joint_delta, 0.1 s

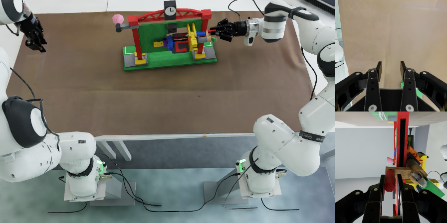R joints 126 -55 -122 -101 46 109 56, 619 -219 166, -8 100 -1, -100 -8 1, 22. L joints 0 -25 10 -123 3 99 -83, 411 520 319, 0 0 -100, 100 7 0, 39. Camera -249 16 1089, 42 0 -91, -2 -100 -1

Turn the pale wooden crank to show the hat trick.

R480444537513442513289501 L500500500500500500500501
